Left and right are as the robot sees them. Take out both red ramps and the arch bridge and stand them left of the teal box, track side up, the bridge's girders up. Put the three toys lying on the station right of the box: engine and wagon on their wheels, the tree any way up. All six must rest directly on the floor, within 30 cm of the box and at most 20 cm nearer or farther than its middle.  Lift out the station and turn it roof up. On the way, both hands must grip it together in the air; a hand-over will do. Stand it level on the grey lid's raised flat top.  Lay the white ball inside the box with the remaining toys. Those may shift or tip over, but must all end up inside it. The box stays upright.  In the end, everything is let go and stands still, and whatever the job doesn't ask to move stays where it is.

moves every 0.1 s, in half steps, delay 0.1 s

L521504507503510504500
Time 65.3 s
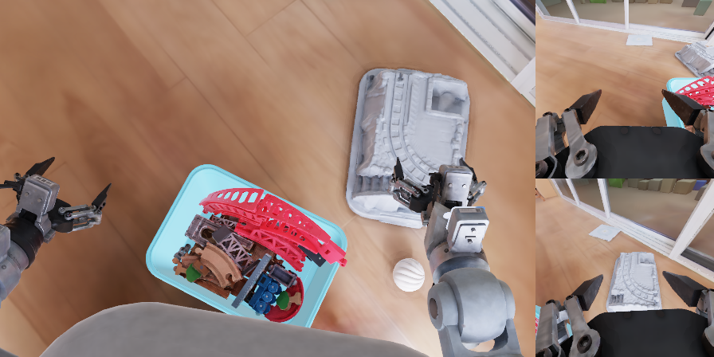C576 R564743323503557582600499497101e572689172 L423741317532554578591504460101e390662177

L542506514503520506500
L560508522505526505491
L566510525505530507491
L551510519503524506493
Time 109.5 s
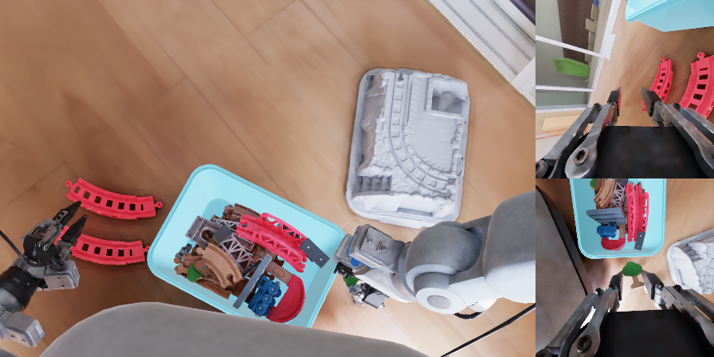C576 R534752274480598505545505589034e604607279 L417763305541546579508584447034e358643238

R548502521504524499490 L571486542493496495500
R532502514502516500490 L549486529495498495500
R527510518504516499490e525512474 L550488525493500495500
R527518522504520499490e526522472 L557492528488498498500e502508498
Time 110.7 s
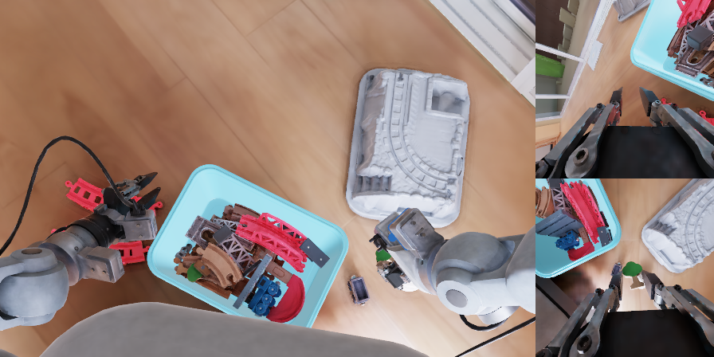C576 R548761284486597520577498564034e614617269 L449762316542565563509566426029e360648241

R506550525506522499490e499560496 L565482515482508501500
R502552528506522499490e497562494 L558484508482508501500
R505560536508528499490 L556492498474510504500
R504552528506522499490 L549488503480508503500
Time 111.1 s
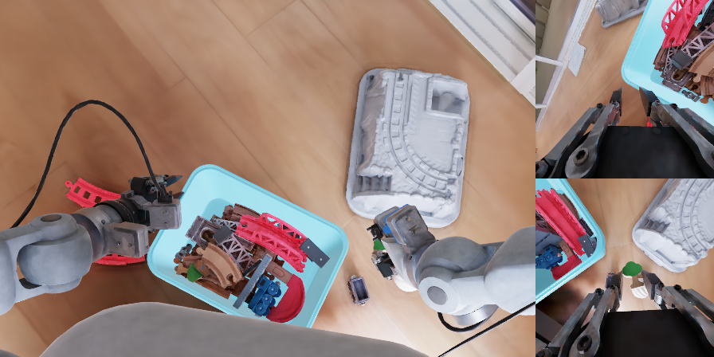C576 R549772290491596526587495550034e613629269 L461762315544577547503551414029e362651245

R504552526506520499490 L543486504482508503495
R504562530508524499490 L543494492477512505495
R503554524506518499490 L540490498482510505500
R505554518504512499490 L538492495480512505500e524534527
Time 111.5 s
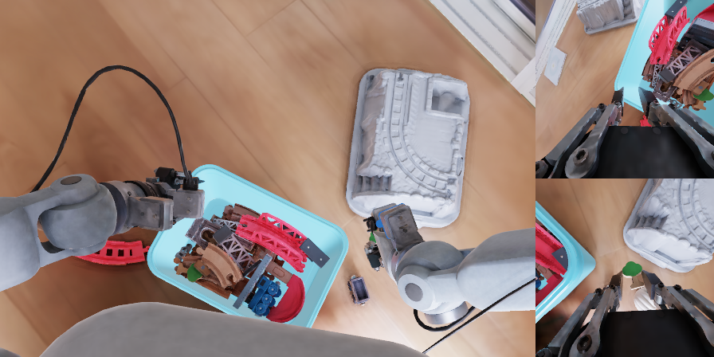C576 R549783295495595532593493535034e609641271 L470761313544584531495537407025e366657250

R504562516504510499490e484558490 L540498482473516506500e534540538
R501562508e484556488 L547494489471516506500
R503556504 L543496490471516508500
R501540506 L544496486469516508500
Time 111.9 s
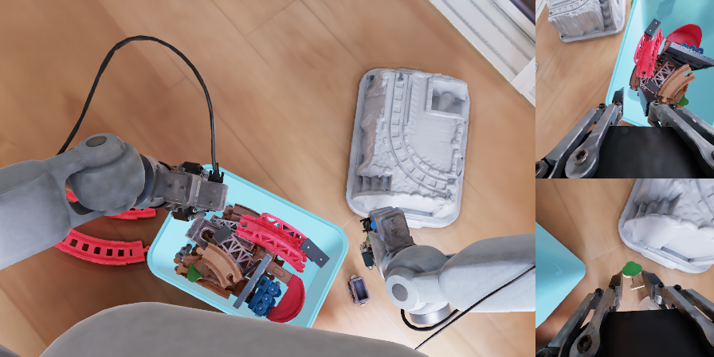C576 R549794296498594533595492530034e605650270 L478761308542590507482516403025e373664259

R503530504 L542498486469516510500
R499514506 L545500488471516510500
R499504506 L544502484471516508500
R499500504 L538506484473514508500
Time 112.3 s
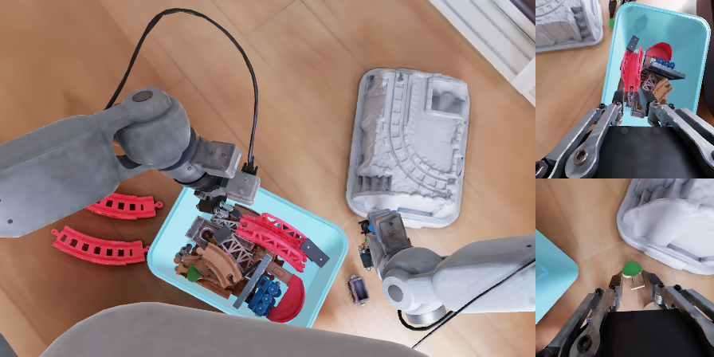C576 R550799296498594533595491530034e603654270 L488760302536591480470491405025e385671272

L531508490479512507500
L523508491483510507500
L515504494488506504500
L510508497494502503500
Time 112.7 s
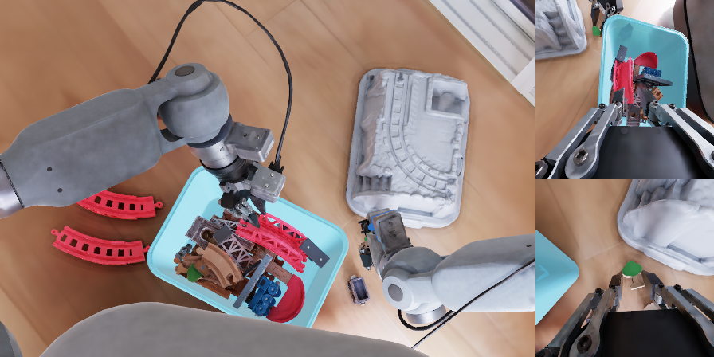C576 R550799297498594534595492530034e603654270 L494761298529588464462476411025e396674281

L505514495e508490517
L505514493e505488518
L502512498498502502500
L502512498
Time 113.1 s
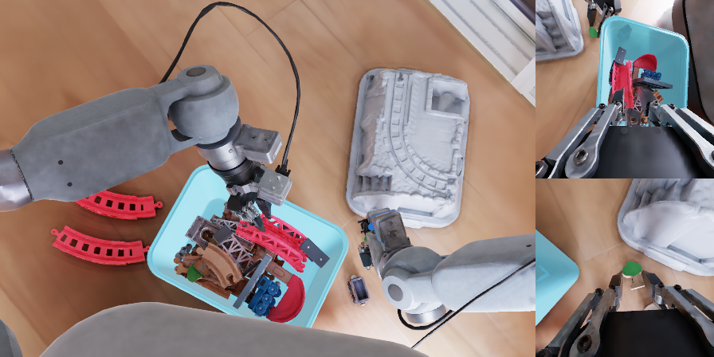C576 R550799297498594534595492530034e603654270 L496764297528588462462474411025e399673284

L505510495
L503510495
L503506495e504492512
Le502490512
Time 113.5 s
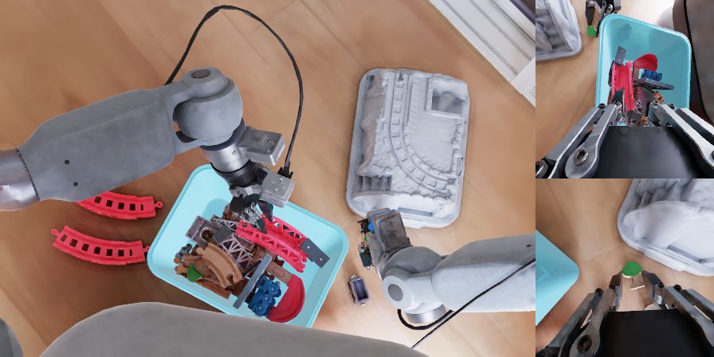C576 R549799297497594534595492530034e603654270 L497766296528588461462473412025e400673285

L497500505
L497500505
L496500503
hold
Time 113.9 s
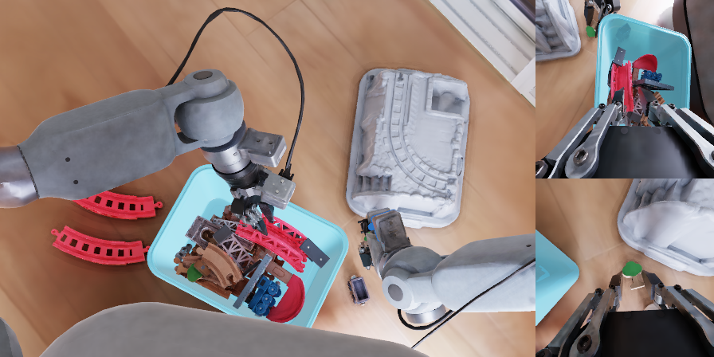C576 R549799297497594534595492530034e603654270 L497766296528588461461473412025e400673286

hold
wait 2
R500500500500500500518 L503504495505504503500
R500500500500500500518 L507508491509506507500
R500500500500500500515 L516512482514508510500
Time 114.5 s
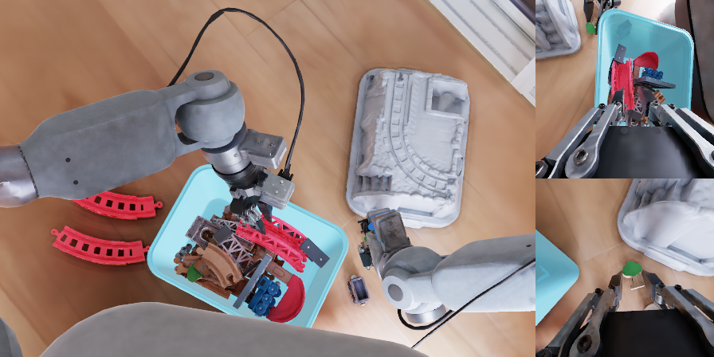C576 R549799297497594534595492530040e603654270 L497767296526589463461474412025e401672286

R500500500500500500505 L515516480518508512500
L517524477511506507500
L513532480504504501500
R499482496 L508540483
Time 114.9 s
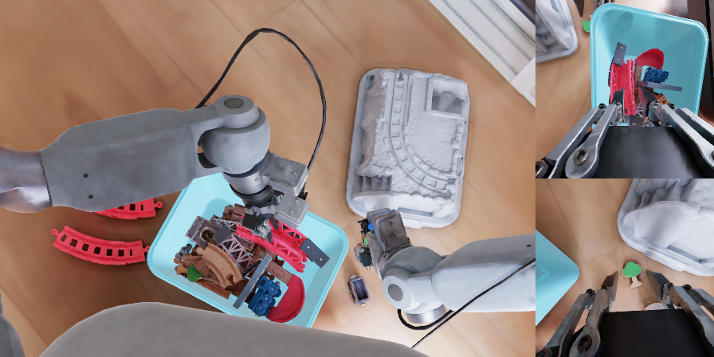C576 R549799297497594534595492530050e604653269 L500771293519594471459481411025e404674287

R501466490 L506540483
R499444490 L502524488498500500476
R498432488 L497510490498500500476
R497450494 L497504494500500500485
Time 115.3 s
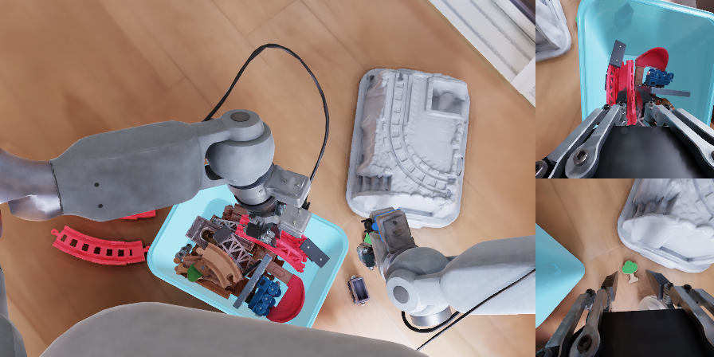C576 R550791296498594534595492529051e607649268 L500776291518594470459480411010e406676286

R497450492e526474482 L499502494
R501438490e533468475 L499500492
R495436497 L499500492
R490444497 L499502494
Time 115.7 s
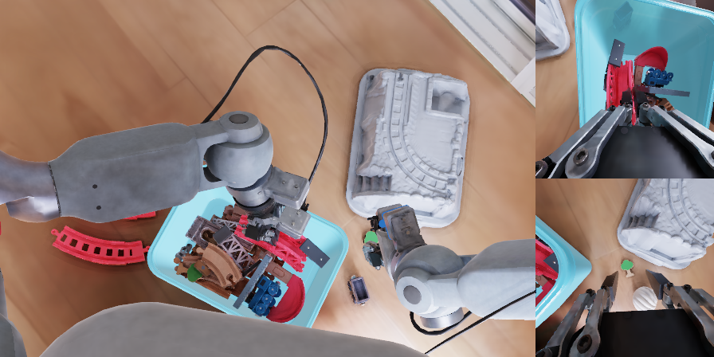C576 R550779295498594534595492530051e613642265 L500776290518594471459480411005e405676285

R495448495 L501502496
R497468494 L490494501
R497488494 L481488507
R501500494 L475482512e481494493
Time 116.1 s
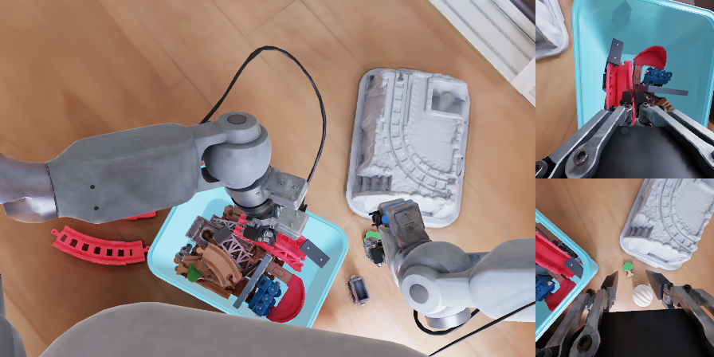C576 R549772295497594534595492530051e616637263 L498776290518594470459480411004e404676285

R501500496 L480476513e481494493
R503500495 L487466506
R503500495 L492456503
L499438506
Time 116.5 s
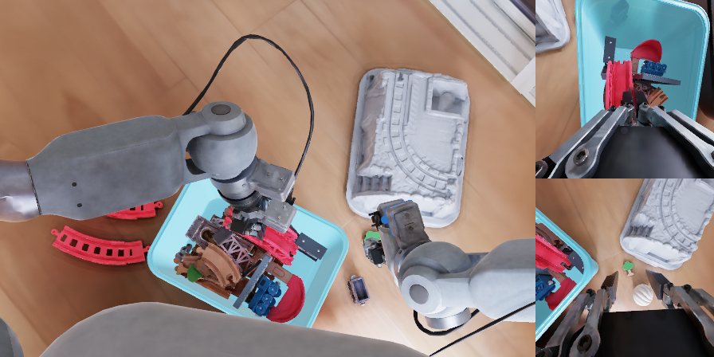C576 R550772295497594534595492530051e616637263 L494769292518594470459480411003e400673285

L503426504
L504438501
L506446501
L502450500
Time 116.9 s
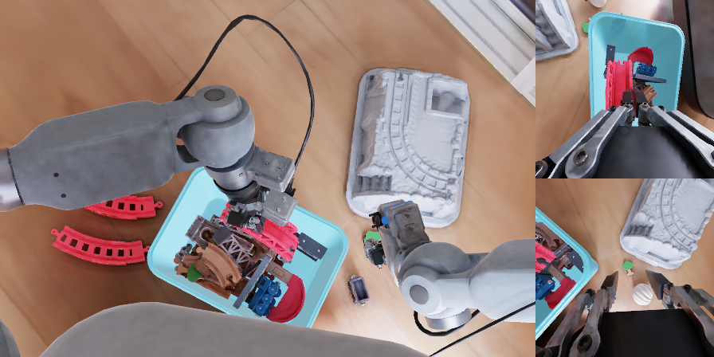C576 R550772294497594534595492530051e616637263 L494758293518594470459480411003e397670286

L505454503e501522480
L505462503
L509476491e510538468
L507480495
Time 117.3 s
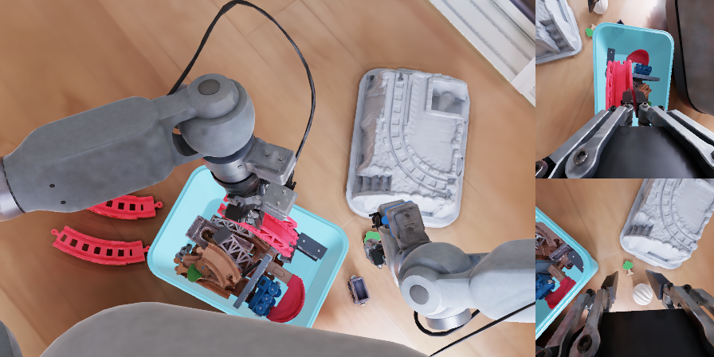C576 R550772294497594534595492530051e616637263 L493750293518594471459480411003e397673282

L504482497
L506482497
L502484498
L500484498
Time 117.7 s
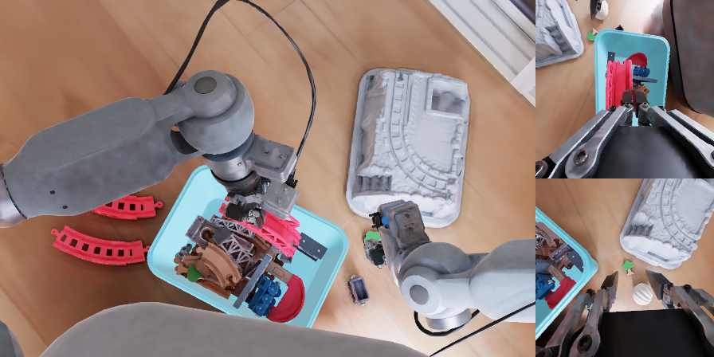C576 R550772294497594534595492530051e616637263 L494746293519594470458480411003e398675281

L500484502
L502486500
L500492498
hold
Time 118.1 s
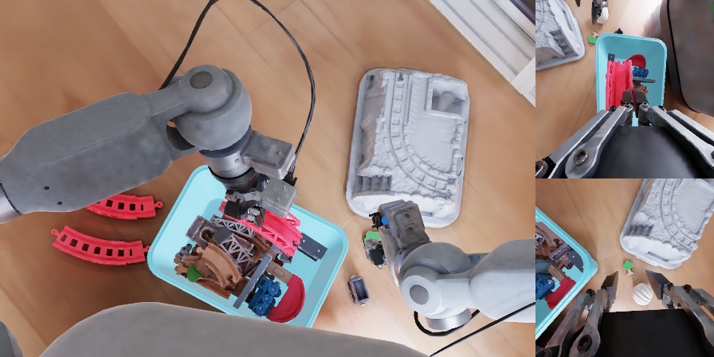C576 R550772294497594534595492530051e616637263 L494744293520593470458480411003e396674281

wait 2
R486480488494508503500 L481498521503498493498
R472458476491514505500 L464496544508498489498
R456442476491516509500 L452498557510494486498e438462477
R456440472490518512500 L455496553510496484498e439454480
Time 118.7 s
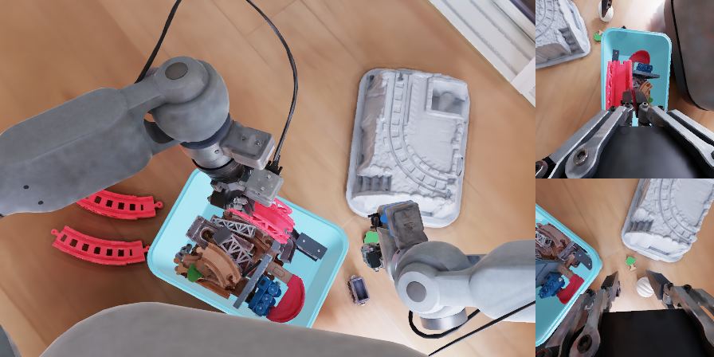C576 R546766290498596528598496522051e617635262 L489743300527593474458487410003e390671278

R458440472490516512500 L448498558512496486498
R472460486495510507500e512498482 L469498537507498491498
R470462486495510507500e510502482 L467500535505496491498
R466454475489516510500 L462498546508496487498e463468479
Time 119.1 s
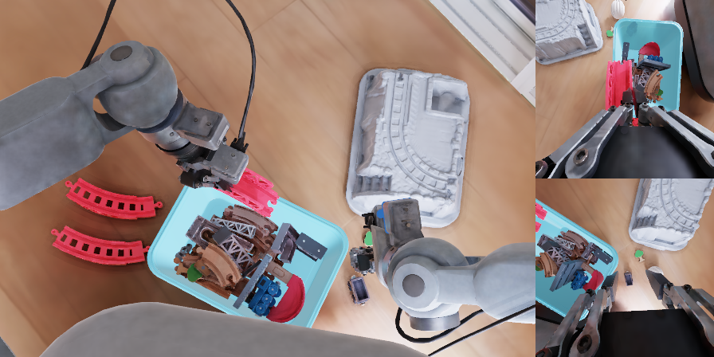C576 R541758285496597523599501513051e619633260 L482743308534592480458496409003e381664274

R456444472490518512500 L446500560510494486498e456460476
R470460488495512507500 L465500537507496491498
R470468486495512509500 L465502539507496491498
R467466480491516509500 L460502544506498487498
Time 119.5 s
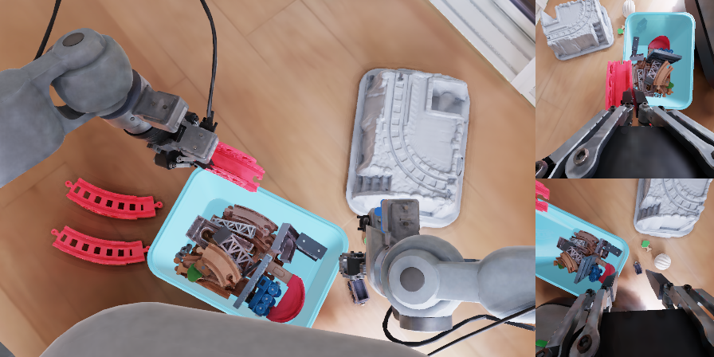C576 R535749279492598516600508500051e620633258 L474742317544589486460506408003e374658269

R460460477491518509500 L444504559508494487498
R470472490495512507500 L463504538507494491498
R468482490495512509500e499514496 L460512532505494491498
R465488485491516509500e497522496 L455514537504496485498
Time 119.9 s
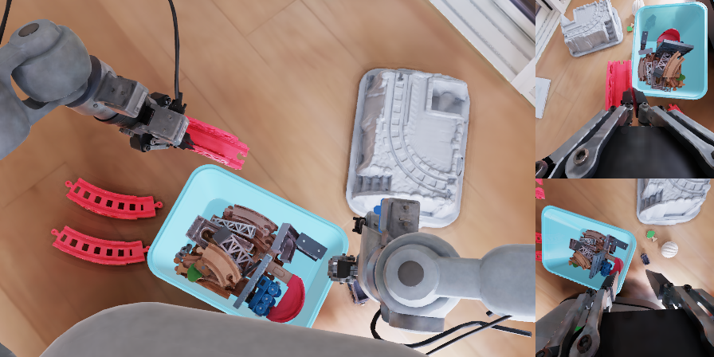C576 R529744276488599511599513490051e620633257 L467742326551586492463513408003e371656266

R461488479489518510500 L434520550504492487498
R472492490493512507500 L456516535503494492498
R469506494493512507500 L459524524499494492498
R463520493491518509500 L451534521498492488498
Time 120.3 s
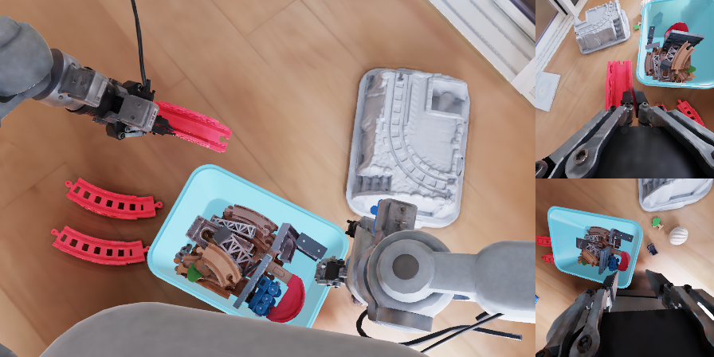C576 R524742272484599506596517478051e620636257 L458744333559581495467518407003e369654263

R458526492492520511500 L435546527498490488498
R475516495495512507500 L454532517497494494498
R474528500493512507500 L462538505495494497498
R464546501491518509500 L465548497493494493498
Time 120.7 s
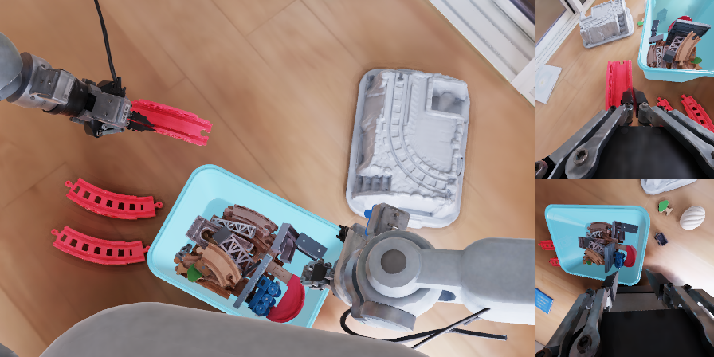C576 R517746270479598502592521467051e618642258 L449751336564577497472519406003e369656262

R462560499489520510500 L451564493489492493498
R476540501493512507500e490546485 L465544495492494497498e514528498
R480538505497510505500e490546483 L468546490490494497498e516528498
R474548504495512505500 L470552486489494495498
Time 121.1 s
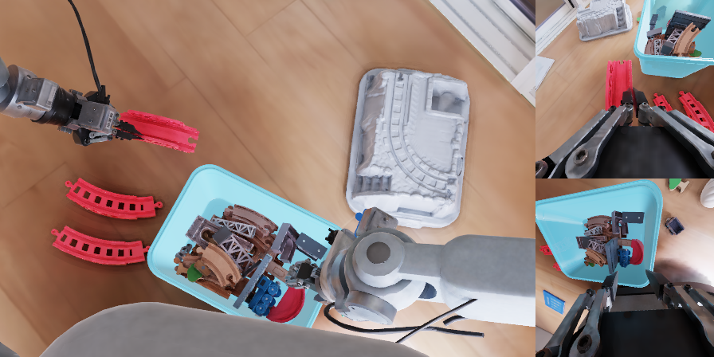C576 R511755269473596498587523456051e614650258 L442760335567574495476515404003e372660262

R468558501493514505500 L459568480486494498498
R480538505497510505500 L469546484490496497498
R484538504e486538486 L474546490492494497498
R480548505500504502500e480546485 L470554488492494497498
